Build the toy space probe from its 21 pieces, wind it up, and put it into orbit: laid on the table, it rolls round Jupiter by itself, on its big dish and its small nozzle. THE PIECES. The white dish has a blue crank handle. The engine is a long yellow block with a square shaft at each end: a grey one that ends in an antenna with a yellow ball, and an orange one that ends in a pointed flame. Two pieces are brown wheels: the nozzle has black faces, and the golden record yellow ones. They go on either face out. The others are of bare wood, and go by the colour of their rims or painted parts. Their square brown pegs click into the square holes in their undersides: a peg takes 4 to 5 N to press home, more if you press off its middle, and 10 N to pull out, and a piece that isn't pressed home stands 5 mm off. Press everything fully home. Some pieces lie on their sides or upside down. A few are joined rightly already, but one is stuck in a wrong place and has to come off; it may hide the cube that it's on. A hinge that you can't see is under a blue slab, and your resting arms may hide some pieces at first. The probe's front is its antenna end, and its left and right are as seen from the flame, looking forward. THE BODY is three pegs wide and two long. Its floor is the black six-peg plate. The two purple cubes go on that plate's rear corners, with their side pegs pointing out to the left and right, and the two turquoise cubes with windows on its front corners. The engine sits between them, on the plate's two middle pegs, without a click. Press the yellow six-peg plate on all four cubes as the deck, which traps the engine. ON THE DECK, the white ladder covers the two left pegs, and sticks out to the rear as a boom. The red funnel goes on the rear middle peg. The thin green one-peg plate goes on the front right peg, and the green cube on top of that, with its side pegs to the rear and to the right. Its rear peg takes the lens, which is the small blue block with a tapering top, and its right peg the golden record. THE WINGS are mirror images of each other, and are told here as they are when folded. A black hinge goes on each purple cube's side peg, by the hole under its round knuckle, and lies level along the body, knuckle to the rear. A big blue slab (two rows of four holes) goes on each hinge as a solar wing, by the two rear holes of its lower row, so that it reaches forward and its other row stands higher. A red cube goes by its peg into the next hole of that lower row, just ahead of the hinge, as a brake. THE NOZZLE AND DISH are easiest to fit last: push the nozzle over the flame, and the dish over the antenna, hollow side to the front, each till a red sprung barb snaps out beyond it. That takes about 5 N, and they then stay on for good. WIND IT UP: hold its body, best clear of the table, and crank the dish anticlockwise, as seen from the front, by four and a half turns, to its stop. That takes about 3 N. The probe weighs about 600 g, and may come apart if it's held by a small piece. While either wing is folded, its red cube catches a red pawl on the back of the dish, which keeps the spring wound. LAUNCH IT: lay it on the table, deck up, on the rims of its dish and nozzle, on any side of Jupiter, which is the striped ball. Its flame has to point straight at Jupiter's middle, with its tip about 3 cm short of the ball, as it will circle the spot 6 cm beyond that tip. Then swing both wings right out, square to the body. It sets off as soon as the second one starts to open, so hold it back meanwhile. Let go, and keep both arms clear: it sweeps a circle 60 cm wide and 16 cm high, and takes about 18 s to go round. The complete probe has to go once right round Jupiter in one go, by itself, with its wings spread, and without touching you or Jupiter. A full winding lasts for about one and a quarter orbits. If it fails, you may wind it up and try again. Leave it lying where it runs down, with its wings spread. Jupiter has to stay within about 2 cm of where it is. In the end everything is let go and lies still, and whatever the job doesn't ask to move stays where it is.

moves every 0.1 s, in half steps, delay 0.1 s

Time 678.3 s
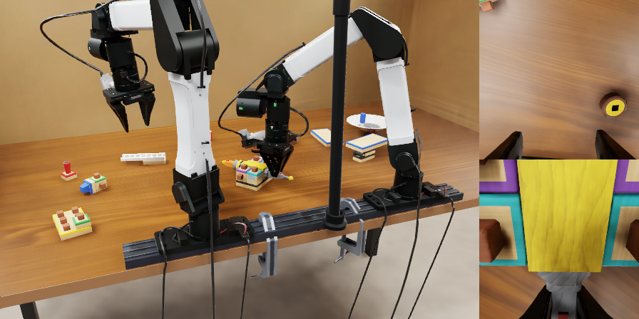C524 R524620500502600500553499585016 L439583488508599509583488554048

hold
R502496499
R502496499
R500496500
R500494500
R500494500
R500494500
R500494500
R500494500
R500494500
R500494500
R500494500
R500494500500500500521
R498494501501500502521
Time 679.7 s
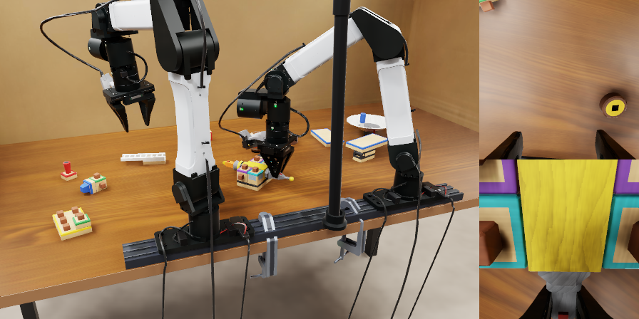C524 R525620500502600500553499585017 L439583488508599509583488554048

R496494501501500502516
R496494501
R498496501
R496494501
R496494501
R497494502
R496494501
R496494501
R496494501
R496494501
R496494501
R497496502
R497496502
R497496502
R497496502
R497496502
R497496502
R497494502 L492498498501500502540
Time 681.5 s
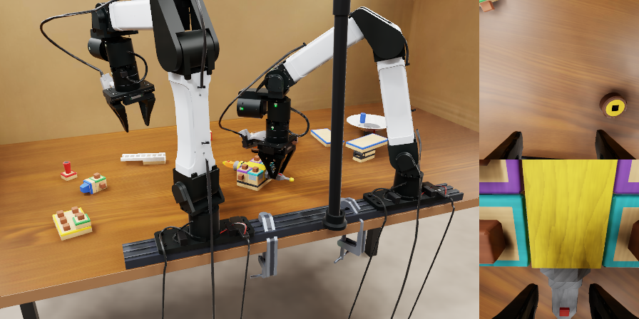C524 R524620500502600500553499585035 L439583488508599509583488554048

R497490502 L485498496499500503540
R497480502 L462502487497500507527
R494470502 L440506480494500509508
R488460503 L423514472491502508500
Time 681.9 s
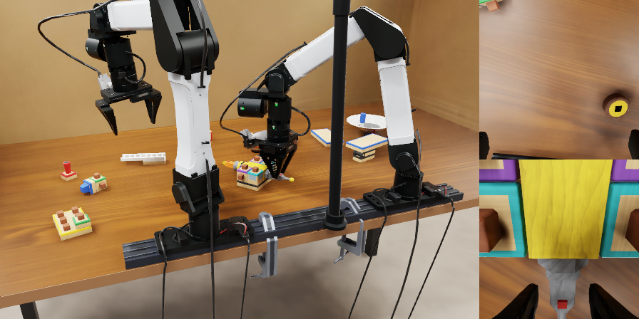C524 R526620500503600500553499585035 L438583487507599509583489555091

R485456506502500506500 L415522471488506508500
R486458505 L417524470488506508500
R488466503 L420528465486508507500
R489470505 L423532461483508504500
